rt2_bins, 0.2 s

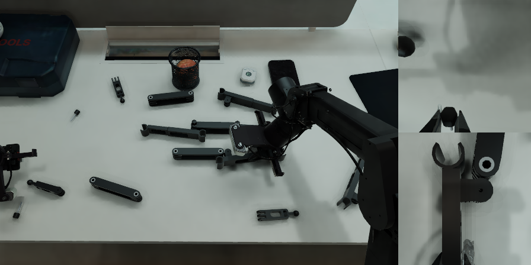R 370 -112 26, -10 46 -88, 98 21 0, 11. L 323 469 45, 37 6 -93, -16 99 0, 12. Camera 11 -12 724, 52 4 -85, 6 -100 -1

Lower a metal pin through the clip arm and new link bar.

0 128 128 127 128 128 128 255 128 128 128 128 128 128 255
